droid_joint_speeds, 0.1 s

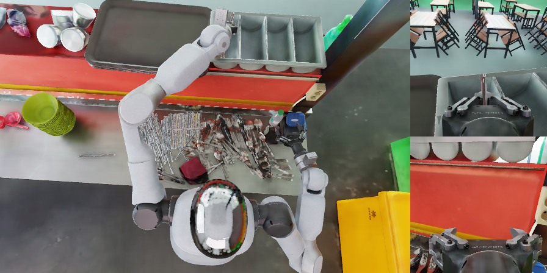R joints -104 57 71 134 41 -33 -23, 425 -339 280, 93 26 -25, 28 -96 3, 102. L joints 127 78 -97 -57 -146 31 -35, 796 -42 509, 81 -24 -54, -23 -97 8, 8. Camera 15 37 1315, 30 1 -95, 5 -100 1

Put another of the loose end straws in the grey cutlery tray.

[0.00, 0.00, 0.00, 0.00, 0.00, 0.00, 0.00, 0.00, 0.02, 0.03, 0.02, 0.03, -0.01, 0.06, -0.02, 1.00]
